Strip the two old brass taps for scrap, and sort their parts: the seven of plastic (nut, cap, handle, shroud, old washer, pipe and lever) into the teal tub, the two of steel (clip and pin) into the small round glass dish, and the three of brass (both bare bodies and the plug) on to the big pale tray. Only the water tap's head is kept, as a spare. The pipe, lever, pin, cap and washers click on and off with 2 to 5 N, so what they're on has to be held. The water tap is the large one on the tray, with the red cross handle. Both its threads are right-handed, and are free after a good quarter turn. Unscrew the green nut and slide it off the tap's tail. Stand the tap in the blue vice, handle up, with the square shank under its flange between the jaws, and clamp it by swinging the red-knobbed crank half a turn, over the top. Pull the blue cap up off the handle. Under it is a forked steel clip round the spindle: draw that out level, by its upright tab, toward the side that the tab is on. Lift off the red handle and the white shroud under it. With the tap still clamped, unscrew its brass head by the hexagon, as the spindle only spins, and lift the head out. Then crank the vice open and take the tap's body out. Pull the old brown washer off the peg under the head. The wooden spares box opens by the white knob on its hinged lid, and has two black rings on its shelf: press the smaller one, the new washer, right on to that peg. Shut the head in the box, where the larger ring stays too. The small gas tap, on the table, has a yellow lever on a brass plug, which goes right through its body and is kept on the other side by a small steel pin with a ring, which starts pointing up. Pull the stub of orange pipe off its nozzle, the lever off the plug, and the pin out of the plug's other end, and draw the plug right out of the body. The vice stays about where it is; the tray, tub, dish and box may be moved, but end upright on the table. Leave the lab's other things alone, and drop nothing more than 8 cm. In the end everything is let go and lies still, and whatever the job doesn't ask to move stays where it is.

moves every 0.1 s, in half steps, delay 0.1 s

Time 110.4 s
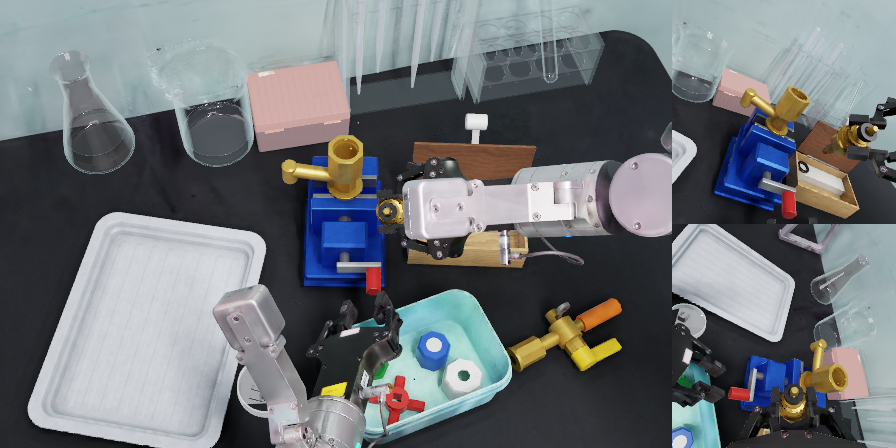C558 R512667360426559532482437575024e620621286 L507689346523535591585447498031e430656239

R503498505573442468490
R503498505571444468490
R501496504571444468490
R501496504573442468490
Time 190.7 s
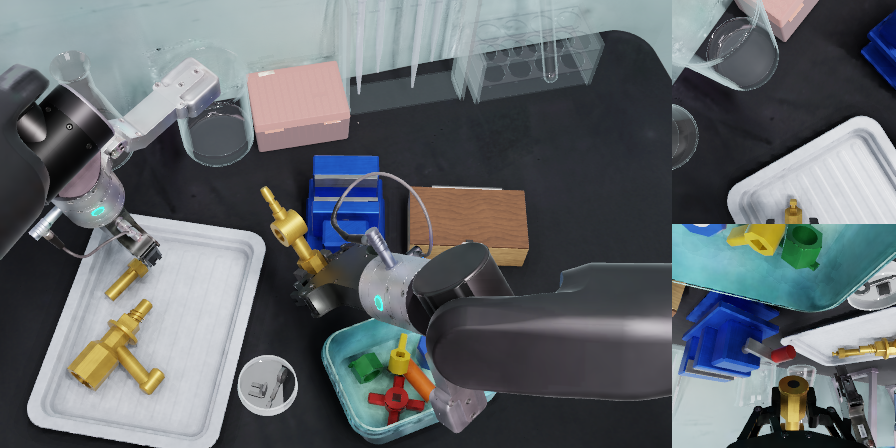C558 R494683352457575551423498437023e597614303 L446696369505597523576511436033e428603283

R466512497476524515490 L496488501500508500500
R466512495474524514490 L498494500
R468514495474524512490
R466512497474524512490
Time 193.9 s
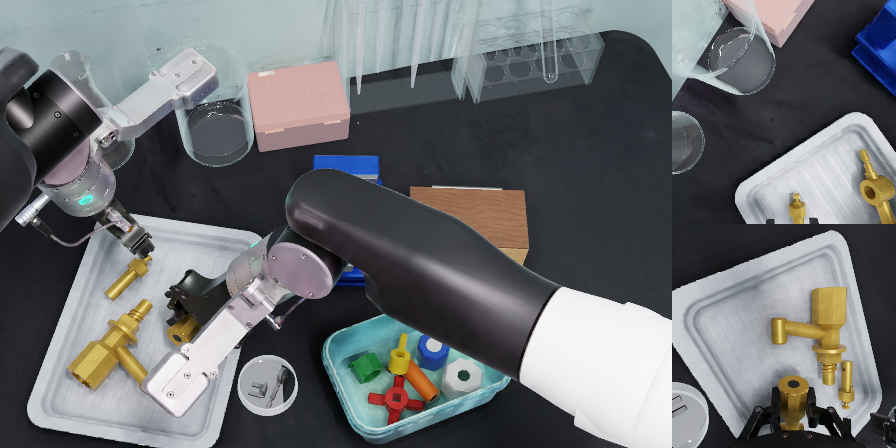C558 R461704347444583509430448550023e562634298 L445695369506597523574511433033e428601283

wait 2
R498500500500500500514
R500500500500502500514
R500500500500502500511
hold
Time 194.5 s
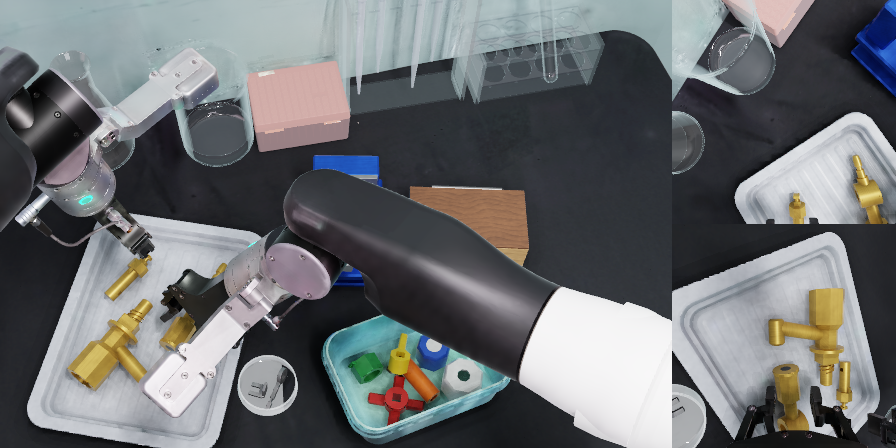C558 R460704347444582509431448550035e562634298 L445695369506597523574511433033e428601283

R502504500
hold
hold
R500482500
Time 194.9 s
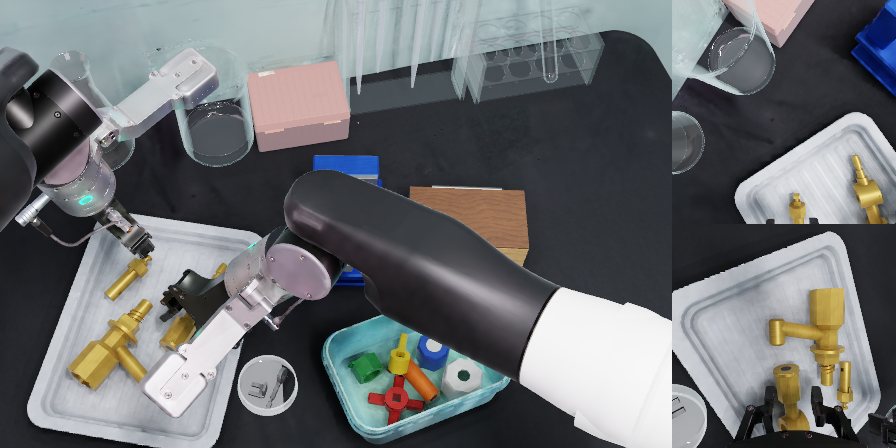C558 R460704347444583509431448550035e562634298 L445695369506597523574511433033e428601283

R500462500
R504436499
R510424497
R525422492
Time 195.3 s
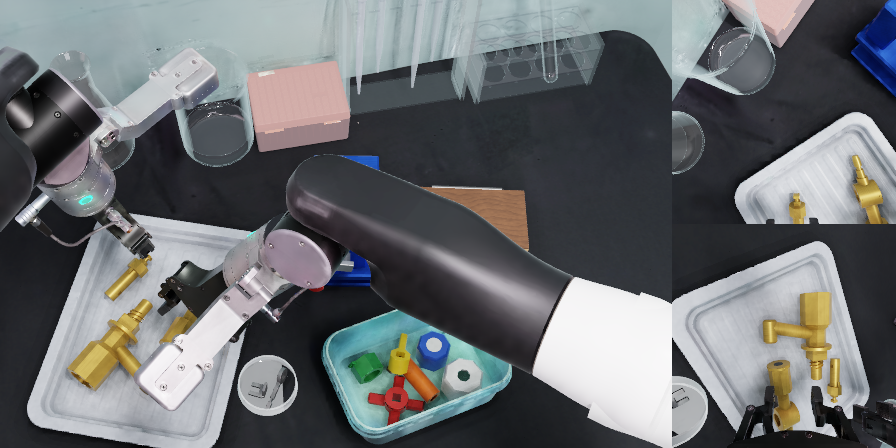C558 R462694346445583509431449551035e566632299 L445695369506597523574511433033e428601283

R537426485
R536440487
R530452490
R517474494
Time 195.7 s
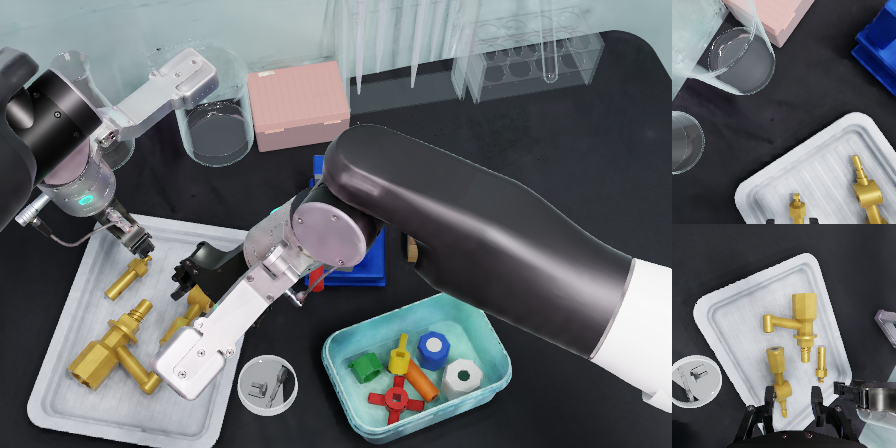C558 R467683344445583509431448550035e574631301 L445695369506597523574511433033e428601283

R506490499
Re503490505
Re501490504
hold
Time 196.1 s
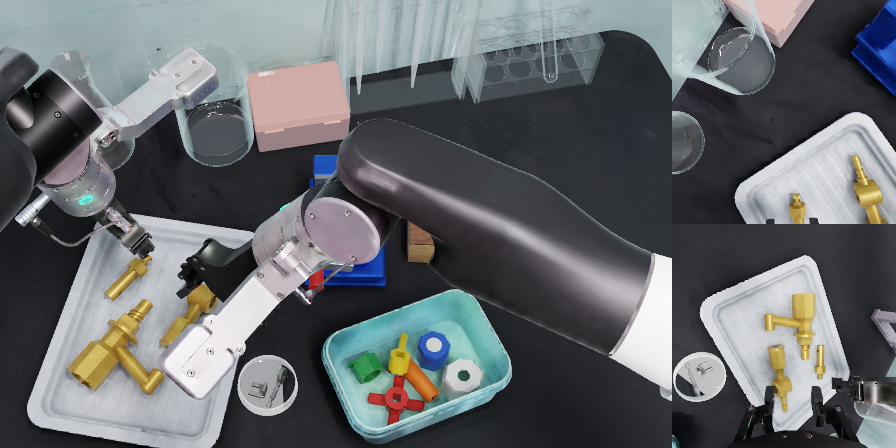C558 R469681343444583509431448550035e576630301 L445695369506597523574511433033e428601283

hold
hold
hold
hold
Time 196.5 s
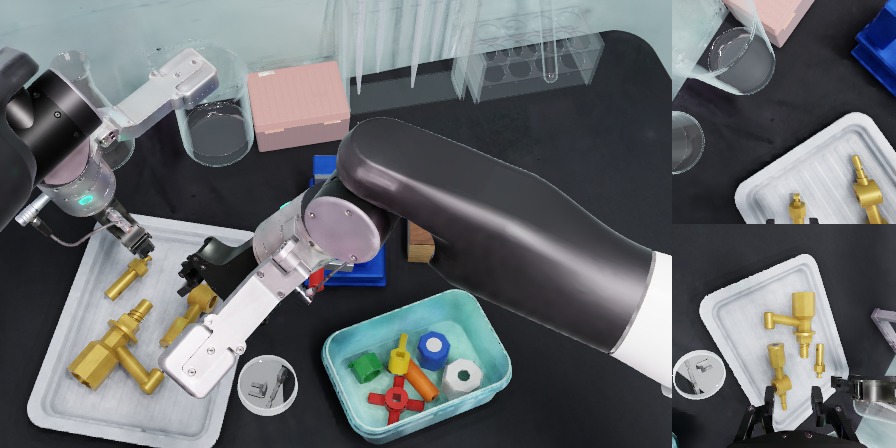C558 R469681343444583509431448550035e577629302 L445695369506597523574511433033e428601283

hold
hold
hold
hold
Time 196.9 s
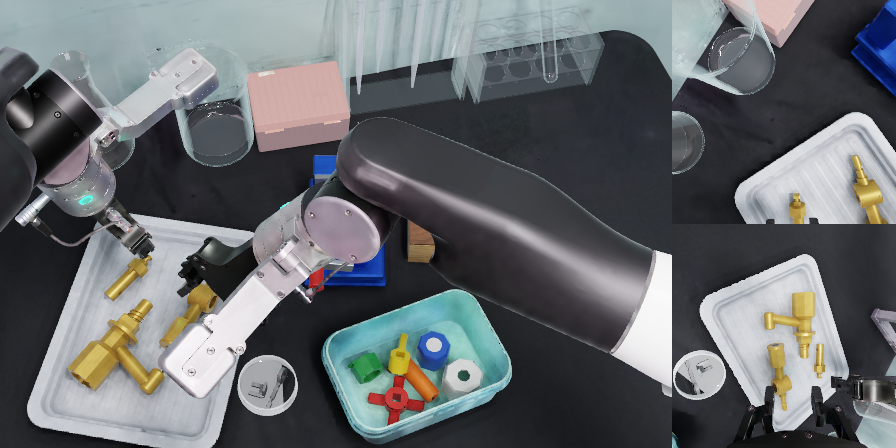C558 R469681343444583509431448550035e577629302 L445695369506597523574511433033e428601283

hold
hold
hold
hold
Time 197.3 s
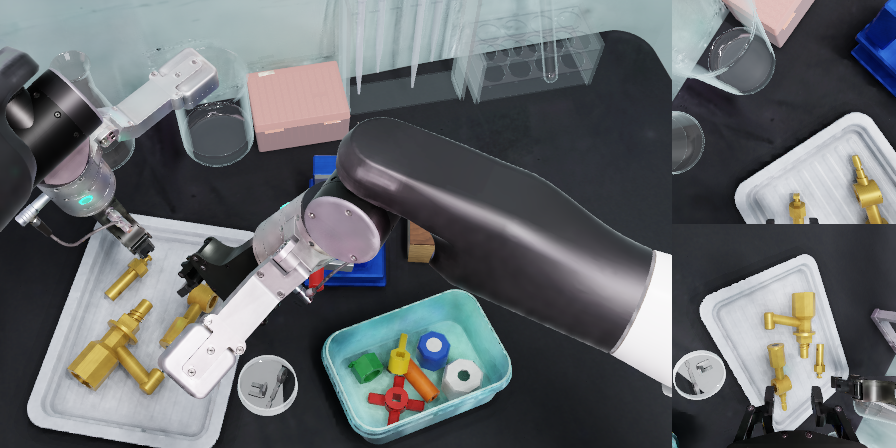C558 R469681343444583509431448550035e577629302 L445695369506597523574511433033e428601283

hold
hold
hold
hold
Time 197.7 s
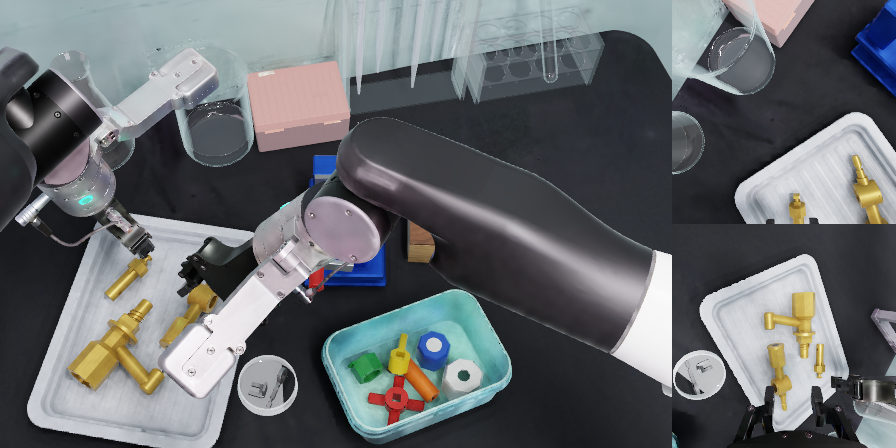C558 R469681343444583509431448550035e577629302 L445695369506597523574511433033e428601283

done
